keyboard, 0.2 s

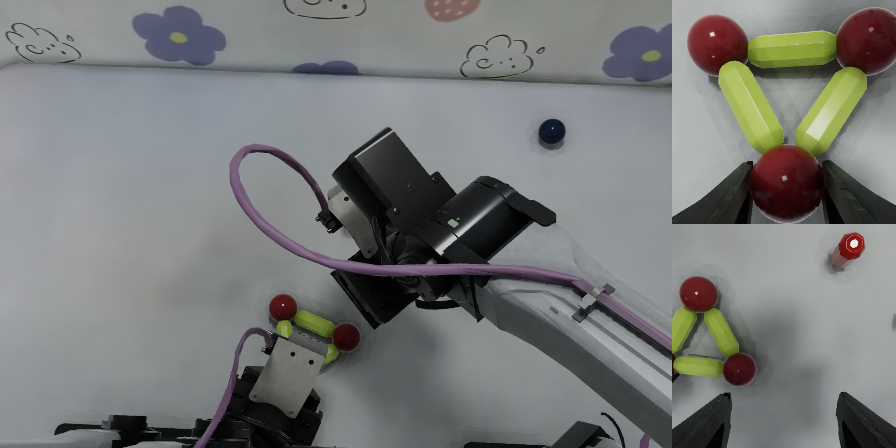R 34 598 151, -23 97 12, 76 10 64, 55. L -69 690 46, 15 83 54, 92 9 -38, 34. Camera 721, -2 94 33, 100 2 0

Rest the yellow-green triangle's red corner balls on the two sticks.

R> d21 r1 w4 i6 q1 j5 L> x34
